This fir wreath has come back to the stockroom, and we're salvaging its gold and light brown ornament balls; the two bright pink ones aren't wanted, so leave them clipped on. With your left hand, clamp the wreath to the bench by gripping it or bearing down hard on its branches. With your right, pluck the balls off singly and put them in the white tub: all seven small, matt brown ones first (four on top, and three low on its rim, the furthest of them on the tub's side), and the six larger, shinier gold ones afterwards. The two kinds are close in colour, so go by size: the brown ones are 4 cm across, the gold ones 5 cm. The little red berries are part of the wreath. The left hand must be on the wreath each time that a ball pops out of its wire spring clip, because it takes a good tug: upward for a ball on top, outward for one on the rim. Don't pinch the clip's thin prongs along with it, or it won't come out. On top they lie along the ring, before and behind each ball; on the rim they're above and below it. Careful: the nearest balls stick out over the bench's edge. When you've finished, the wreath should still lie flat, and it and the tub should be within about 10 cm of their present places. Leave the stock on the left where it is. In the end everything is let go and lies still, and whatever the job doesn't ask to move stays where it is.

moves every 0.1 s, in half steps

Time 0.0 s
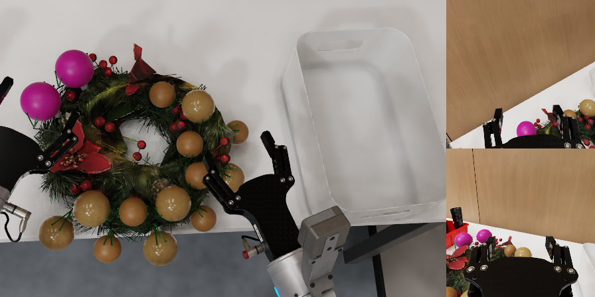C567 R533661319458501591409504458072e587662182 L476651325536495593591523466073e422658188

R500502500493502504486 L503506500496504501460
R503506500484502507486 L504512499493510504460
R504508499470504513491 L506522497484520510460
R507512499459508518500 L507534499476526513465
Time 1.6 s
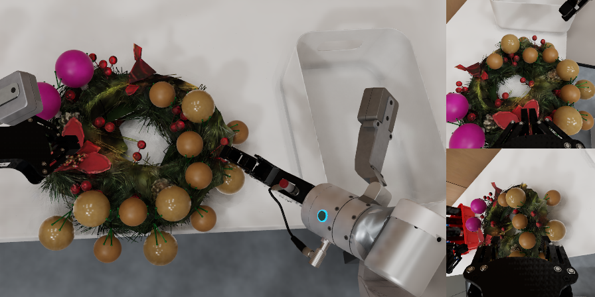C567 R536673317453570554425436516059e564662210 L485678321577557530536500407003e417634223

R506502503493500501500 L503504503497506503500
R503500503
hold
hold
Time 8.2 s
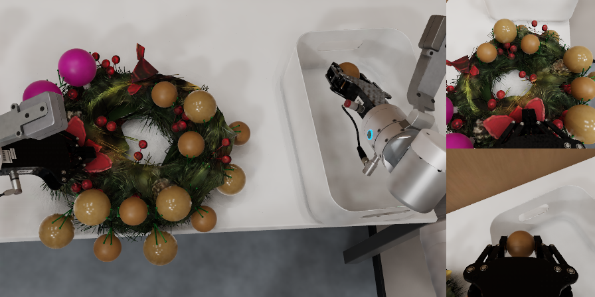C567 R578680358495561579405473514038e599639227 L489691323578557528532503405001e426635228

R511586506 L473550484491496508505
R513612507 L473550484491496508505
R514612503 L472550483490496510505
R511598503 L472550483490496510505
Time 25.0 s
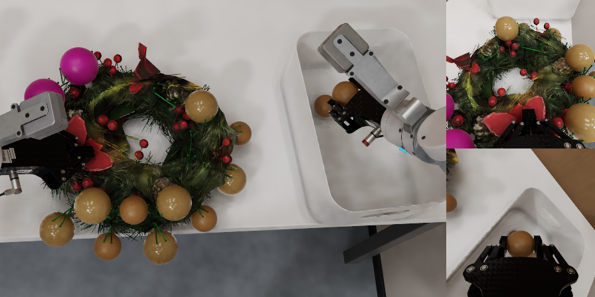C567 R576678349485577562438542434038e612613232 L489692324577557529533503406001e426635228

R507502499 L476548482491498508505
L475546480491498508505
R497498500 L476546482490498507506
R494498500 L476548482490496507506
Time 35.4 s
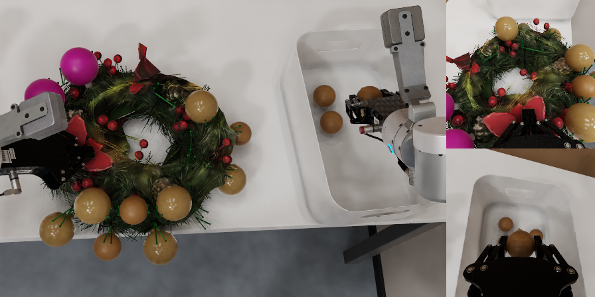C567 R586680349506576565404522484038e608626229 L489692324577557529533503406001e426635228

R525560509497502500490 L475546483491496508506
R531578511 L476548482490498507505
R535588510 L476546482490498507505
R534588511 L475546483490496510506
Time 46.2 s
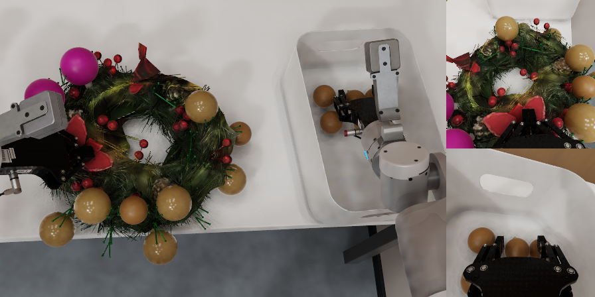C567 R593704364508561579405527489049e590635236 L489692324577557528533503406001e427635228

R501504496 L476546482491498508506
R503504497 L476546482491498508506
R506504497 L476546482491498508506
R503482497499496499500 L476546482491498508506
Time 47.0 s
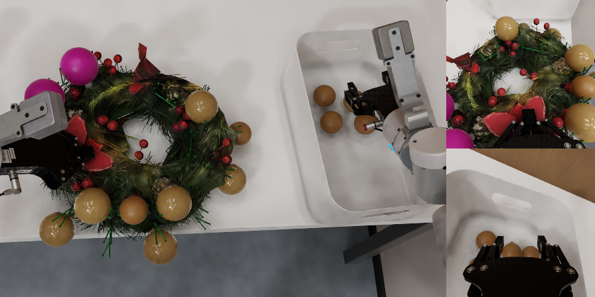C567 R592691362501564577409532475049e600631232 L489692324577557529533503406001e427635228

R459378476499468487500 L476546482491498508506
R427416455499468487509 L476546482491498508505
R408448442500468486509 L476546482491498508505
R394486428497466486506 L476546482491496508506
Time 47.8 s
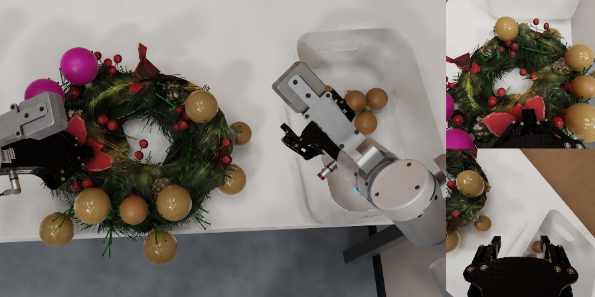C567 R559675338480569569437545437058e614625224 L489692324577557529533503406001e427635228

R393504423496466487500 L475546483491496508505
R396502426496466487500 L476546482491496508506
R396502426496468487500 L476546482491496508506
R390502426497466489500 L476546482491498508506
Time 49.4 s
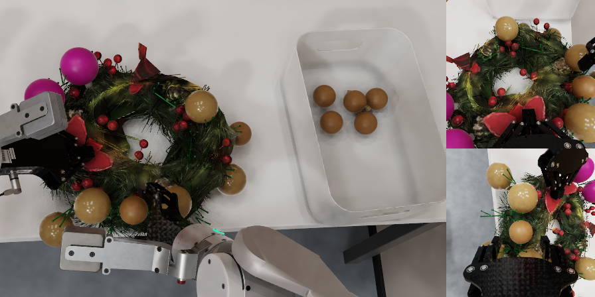C567 R506688302464582545498547412058e601624236 L489692324577557529533503406001e426635228

L476546482491498508506
L476546482491498508505
L475546483491498508505
L475546483491498508506
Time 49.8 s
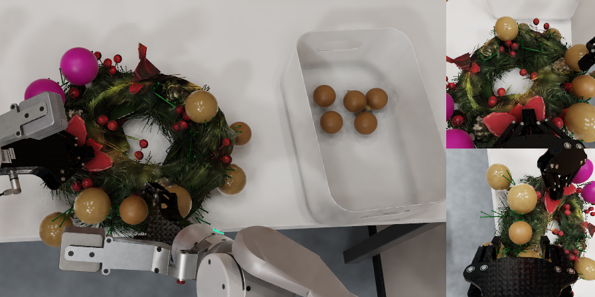C567 R506688302464582545498547412058e601624236 L489692324577557529533503406001e427635228

R494512508 L476546482491496508506
R487526516497500500500 L476546482491496508505
R484534516 L476548482491498508505
R484534513 L476546482490498507506
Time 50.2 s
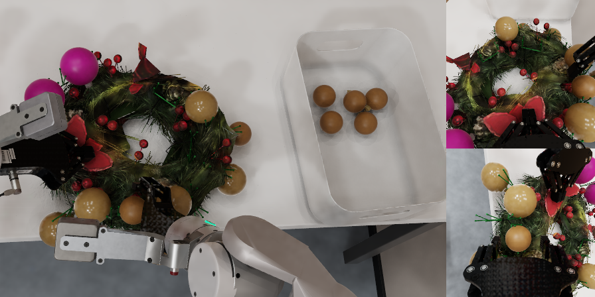C567 R504691305464582544498547412058e598626238 L489692324577557529533503406001e426635228

R490524510 L476546482490496507506
R493518504 L476546482490496510505
R496510501500500500460 L476546482490496510505
R499506499500500500460 L476546482491498508506
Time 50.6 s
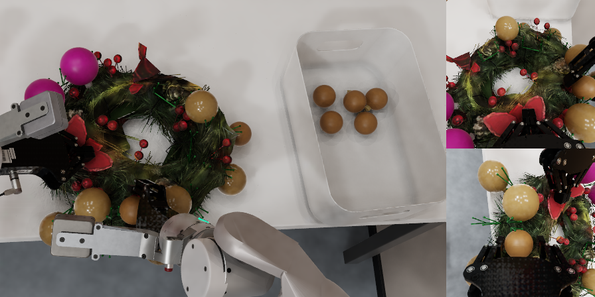C567 R502695306464582544498547412047e596627238 L489692324577557529533503406001e426635228

R499502499500500500460 L476546482491498508506
R500500500500500500462 L476546482491498508505
R500500500500500500462 L476546482491498508505
R500500500500500500462 L476546482491498508506
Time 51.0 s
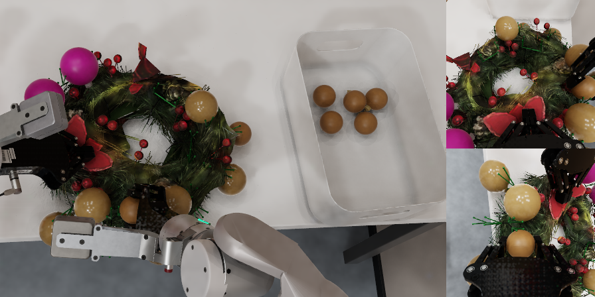C567 R502695306464582544498546411038e596627238 L489692324577557529533503406001e426635228

R497482503 L476546482491498508506
R494462506 L476546482491498508505
R504418510496518510490 L476546482491498508505
R514382514491536520490 L476546482491498508506
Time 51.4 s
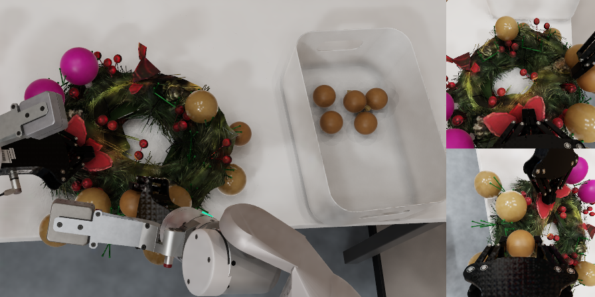C567 R503684307465582545488543411038e597626238 L489692324577557529533503406001e426635228

R548380528489546523490 L476546482491498508506
R569396536486548525490 L476546482491498508505
R599440548486552525490 L476546482491498508505
R614480553486552525490 L476546482491498508506
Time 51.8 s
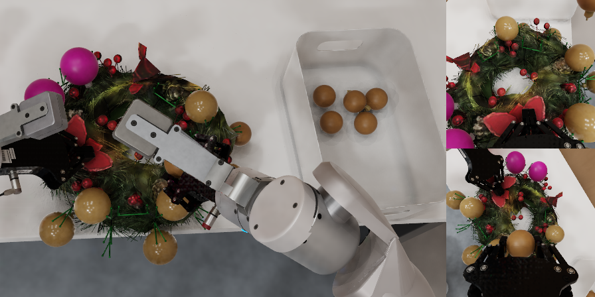C567 R518666315466580549450530418038e601628234 L489692324577557529533503406001e426635228

R627516551483552525490 L476546482491498508506
R629528553482552527490 L476546482491498508505
R627534551482552527490e513524468 L476546482491498508505
R627532554483554525490e506518477 L476546482491498508506
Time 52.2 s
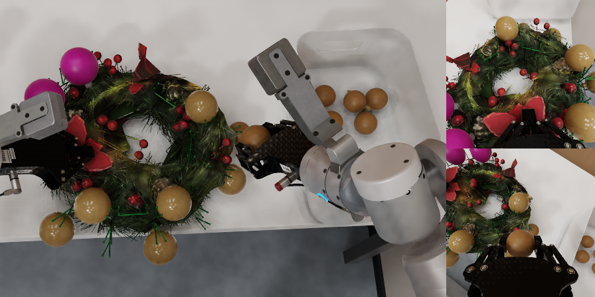C567 R544671326470580552420508441038e604634226 L489692324577557529533503406001e426635228

R629530555484554524490 L476546482491498508506
R624530554483552525490 L476546482491498508505
R614530550483548525490 L476546482491498508505
R609526547484546527490 L476546482491498508506
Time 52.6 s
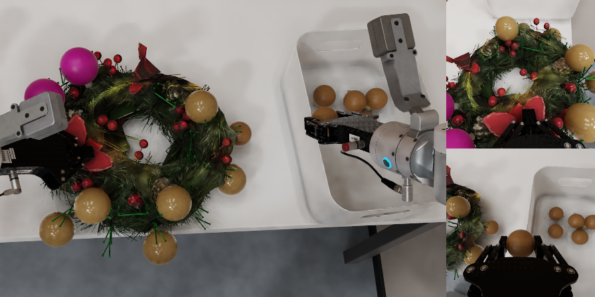C567 R566676336475581553405491470038e602637226 L489692324577557529533503406001e426635228

R576516534489534520490 L476546482491498508506
R548510523493522513490e506480514 L476546482491498508505
R516502513497508506490e510482507 L476546482491498508505
R514500503 L476546482491498508506
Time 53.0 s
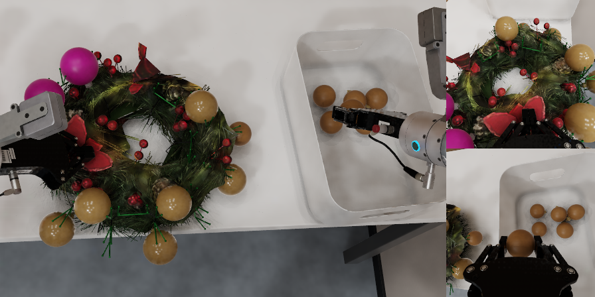C567 R578679341476582552403480487038e602635228 L489692324577557529533503406001e426635228

L476546482491498508506
L476546482491498508505
L476546482491496508505
L476546482491496508506
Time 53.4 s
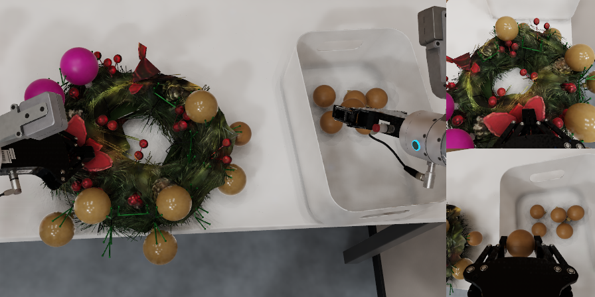C567 R578678342476582553403480487038e602635228 L489692324577557529533503406001e426635228

L476548482490498507506
L476548482490498507505
L475546483491496508505
L476546482490496510506
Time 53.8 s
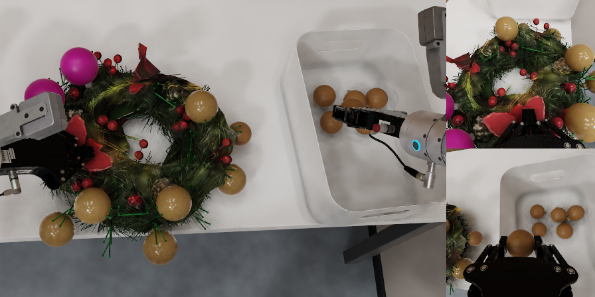C567 R578678341476582553403480487038e602635228 L489692324577557529533503406001e426635228

L476546482490498510506
L476546482491498508505
L476546482491498508505
R503524503 L476546482491498508506
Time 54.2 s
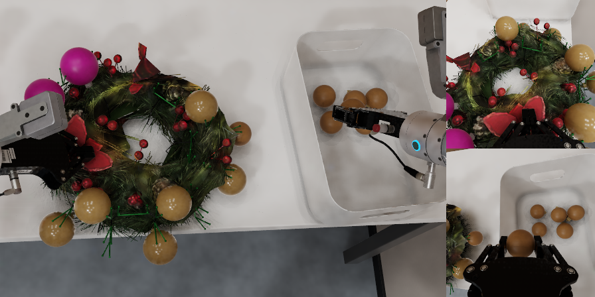C567 R577679342476581553403480487038e602635228 L489692324577557529533503406001e426635228

R507548504 L476546482491498508506
R517588503 L476546482491498508505
R521612504 L476546482491498508505
R521612501 L476546482491498508506
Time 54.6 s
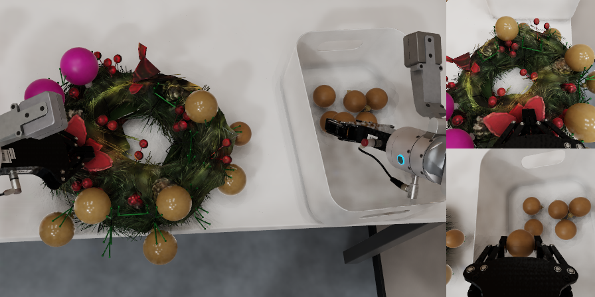C567 R580696343476581553403480487038e601635228 L489692324577557529533503406001e426635228

R514598503497502500490 L476546482491498508506
R508564503 L476546482491498508505
R504540501 L476546482491498508505
R501516504501500499514 L476546482491498508506
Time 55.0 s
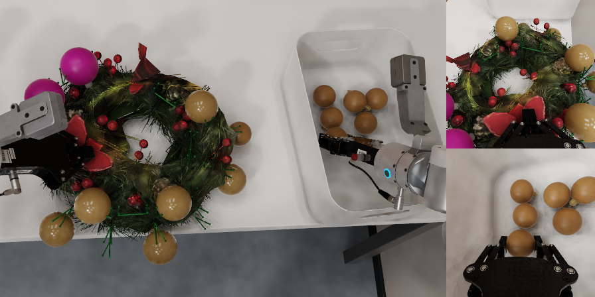C567 R582708343476582552403479488038e599636230 L489692324577557529533503406001e426635228

R499506501500500497513 L476546482491498508506
R499500501500500500511 L476546482491498508505
L476546482491498508505
L476546482491498508506
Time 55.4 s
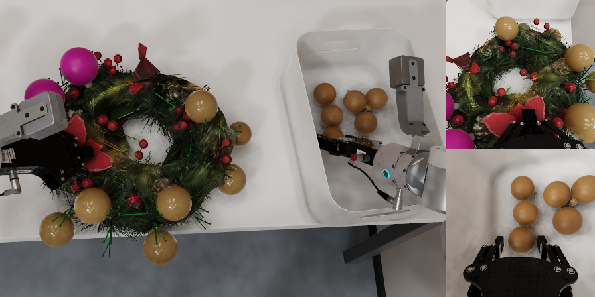C567 R582708343476582552403480488050e598636230 L489692324577557529533503406001e426635228

L476546482491498508505
L476546482491498508505
R499480501 L476546482491498508506
R499458501 L476546482491496508506
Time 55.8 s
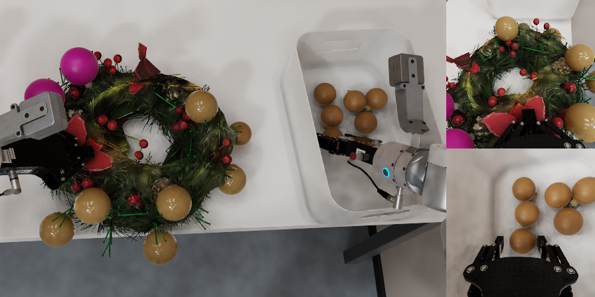C567 R582706343476582552403480488050e599636230 L489692324577557529533503406001e426635228

R500416503 L476546482491496508505
R504388501 L476548482491498508505
R490374501e528474497 L476548482490498507506
R477376500e520478503 L476546482490498507506
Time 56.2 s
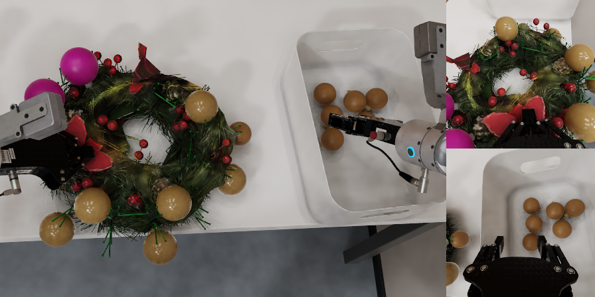C567 R580685343476582552403479489050e602634229 L489692324577557529533503406001e426635228

R453412493497518506508 L476546482491496508505
R432442489491536514508 L476546482491496508505
R407480480487544524506 L476546482491498508506
R405496476483552525500e397560504 L476546482489498508506
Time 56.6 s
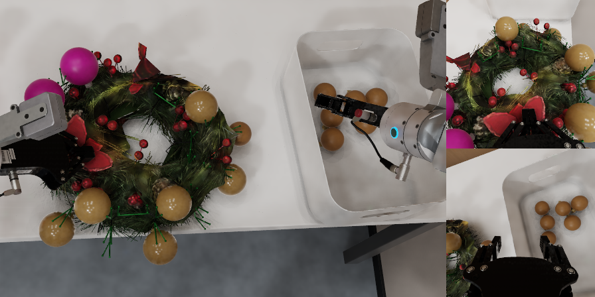C567 R570675342482583553404473511057e591641230 L489692324577557529533503406001e426635228

R397510473482556530500e409548500 L476546482489498508505
R398520469480558528500e417536498 L475546483491496508505
R407530477483550525500 L476546482491496508505
R422536487486546523500 L476548482491498508505
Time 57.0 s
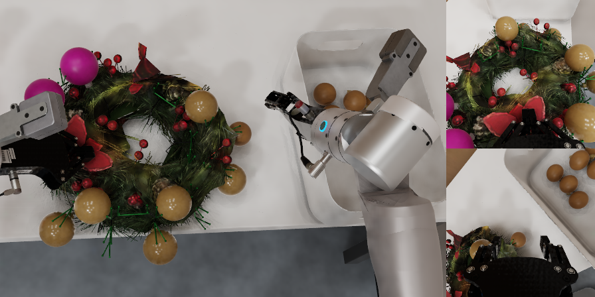C567 R553679337488586549423460551058e575647230 L489692324577557529533503406001e426635228

R436552493486546523500 L476548482491498508506
R445566498484546521500 L476546482491496508506
R465570501484544521500e472496508 L476546482491496508505
R475566506486540520500e486490511 L476546482491498508505
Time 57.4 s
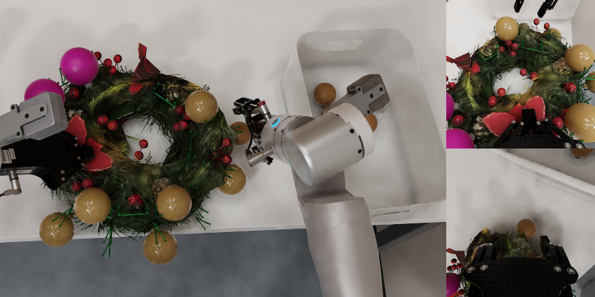C567 R543690337489589544448457574058e566649231 L489692324577557529533503406001e426635228

R496546507490528510500 L476546482490498507506
R496528504494516506500 L476546482490498507506
R497510503499508504500 L476546482490496510505
R500504500 L476546482491496508505
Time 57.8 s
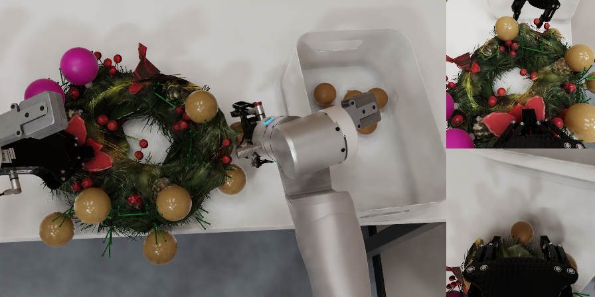C567 R543697338490591541462458583058e564647232 L489692324577557529533503406001e426635228

L476546482491498508505
L476546482491498508506
L476546482491498508506
L476546482491498508505
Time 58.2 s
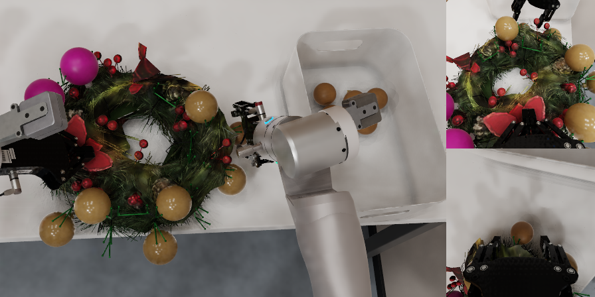C567 R543697338490591541462458583058e564647232 L489692324577557529533503406001e426635228

L476546482491498508505
L476546482491498508506
R499516507 L476546482491498508506
R497530514 L476546482491498508505
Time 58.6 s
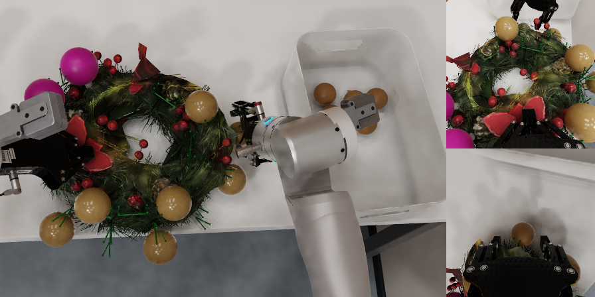C567 R542699339489590542463458583058e564647233 L489692324577557529533503406001e426635228

R499536513 L476546482491498508505
R496532513 L476546482491498508506
R496522510e510486513 L476546482491498508506
R499514507e514488511 L476546482491498508505
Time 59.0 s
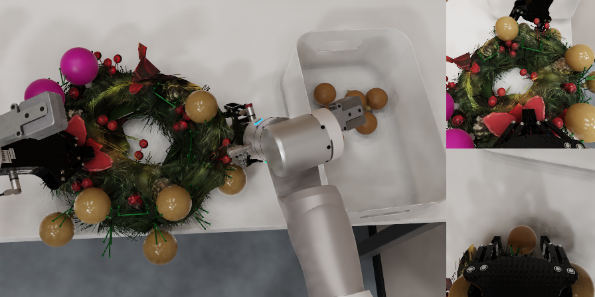C567 R540705341488590541463458583058e563645235 L489692324577557529533503406001e426635228

R508504506501498496460 L476546482491498508505
R507502501500498497460 L476546482491498508506
R503500500499500499460 L476546482491498508506
R501498501500500500463 L476548482491498508505
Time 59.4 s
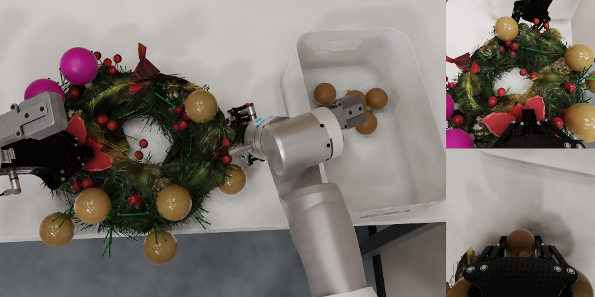C567 R541706342490591541462458583038e565644235 L489692324577557529533503406001e426635228

R501498501501500499463 L476546482491498508505
R501500501501500499463 L476546482490496507506
R520496506 L476546482490496507506
R535492510 L476546482490498510505
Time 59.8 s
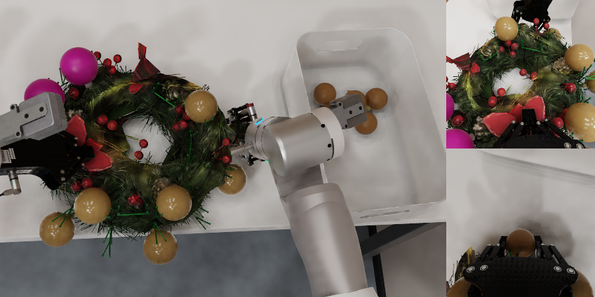C567 R542705342489590541461458582038e565644235 L489692324577557529533503406001e426635228

R561458519504504499490 L476548482490498510505
R579426523507510499490 L476546482490496507506
R559392526511512503490 L476546482491496508506
R545378523514512503490 L476548482491496508505
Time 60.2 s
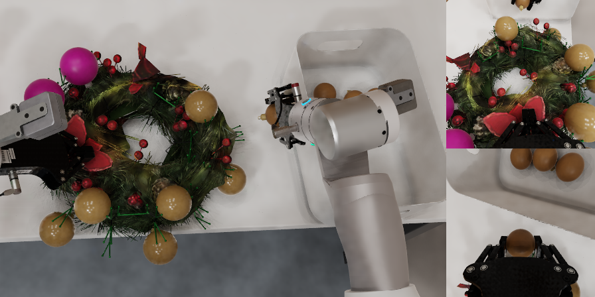C567 R555690346492588546467454583038e571642236 L489692324577557529533503406001e426635228

R548380531516512501490 L476546482490498507505
R559388537514512503490e534468520 L476546482490498507506
R575446547511512503490e537466520 L476546482491496508506
R590500557513512499490 L476546482491496508505
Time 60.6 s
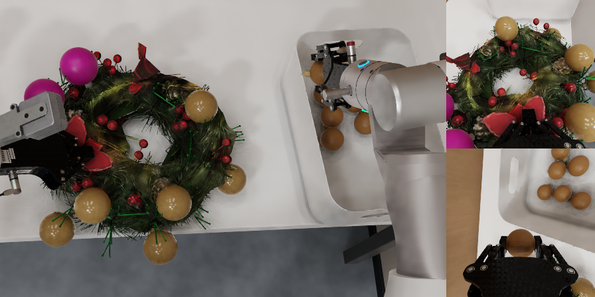C567 R565672353494583555474446580038e576638239 L489692324577557529533503406001e426635228

R565536534506508500490 L476548482491498508505
R540534517503506500490 L476546482490498507506
R516518507 L476546482489498508506
R507508501 L476546482490496510505
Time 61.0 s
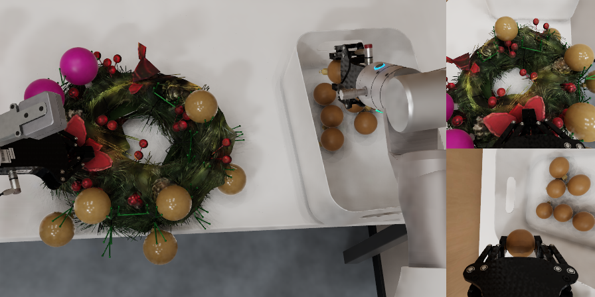C567 R574678358496582558477443579038e578636240 L489692324577557528533503405001e427635228

L476546482491496508505
L476546482491498508506
L476546482491498508506
L476546482491498508505
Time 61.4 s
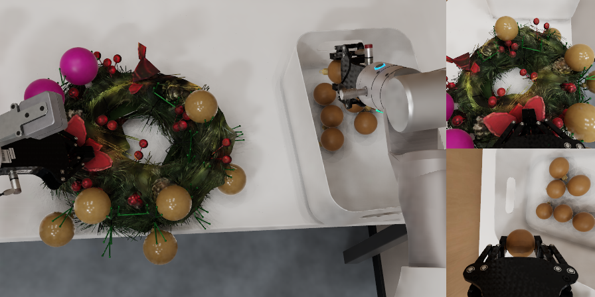C567 R575679358496582558477443579038e578636240 L489692324577557529533503406001e426635228

L476546482491498508505
L476546482491498508506
R501520499 L476546482491498508506
R500542500 L476546482491498508505
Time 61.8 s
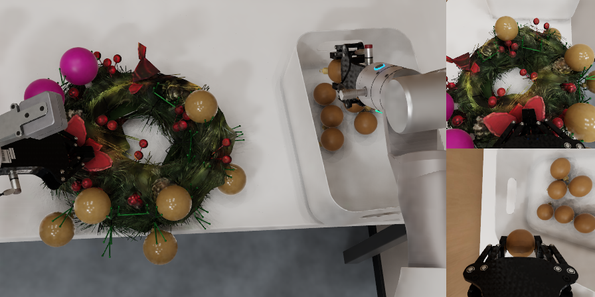C567 R575680359497581559478442579038e578636240 L489692324577557529533503406001e426635228

R499580496 L476546482491498508505
R497602494 L476546482491498508506
R497604492 L476546482491498508506
R496590493494498500490 L476546482491498508505
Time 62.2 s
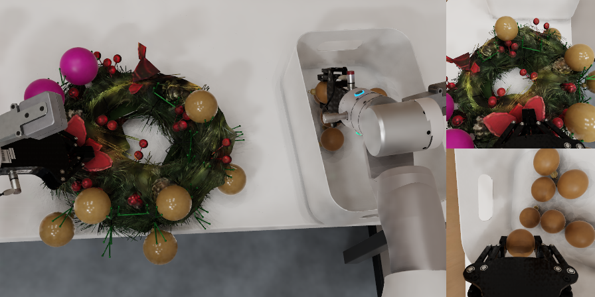C567 R576698359497581558478443579038e577638239 L489692324577557529533503406001e426635228

R494562494 L476546482491498508505
R494536497 L476546482491498508506
R496514499500500500514 L476546482491496508506
R494506500500500500513 L476546482491496508505
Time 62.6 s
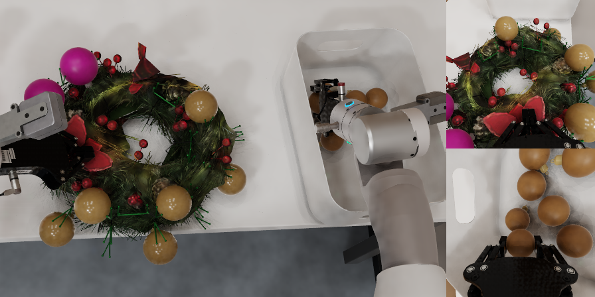C567 R575705358497582557477444579038e575636241 L489692324577557529533503406001e426635228

R494502500500498500511 L476548482491498508505
R496502499 L476546482490498507506
L476546482490498507506
L476546482491496508505
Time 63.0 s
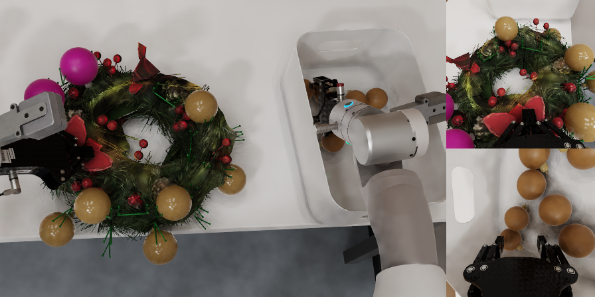C567 R575705358496582557477444579049e575636241 L489692324577557529533503406001e426635228

L476546482491496508505
R497478500 L476546482491498508506
R497458500 L476546482490498507506
R500416503 L476546482490498507505
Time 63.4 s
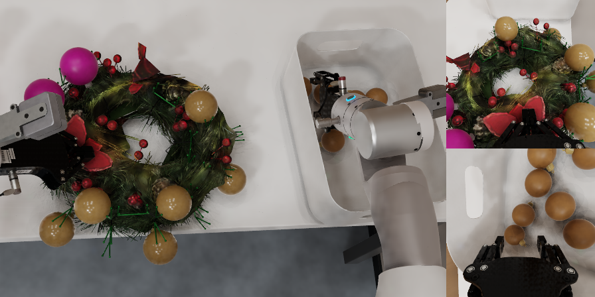C567 R574701358496582557476444579049e576637240 L489692324577557529533503406001e426635228

R503390500 L476546482491496508505
R489378489 L476546482491496508506
R472384474 L476546482491498508506
R444424446503494503518 L476546482490498507505
